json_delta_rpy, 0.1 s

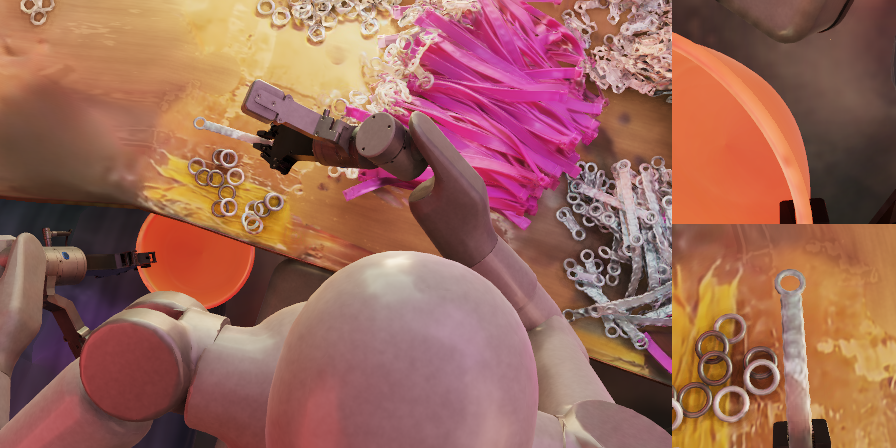R 305 239 87, 2 74 -68, 100 -2 1, 12. L 80 403 -56, 24 -42 -87, -43 76 -49, 8. Camera 70 60 1047, 15 4 -99, 28 -96 0

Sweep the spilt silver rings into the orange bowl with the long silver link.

{"right": {"position": {"x": 4.5, "y": 13.5, "z": -12.8}, "grip": 0.00}, "left": {"rotation": {"roll": 0.0, "pitch": 0.1, "yaw": -0.1}, "grip": 0.00}}
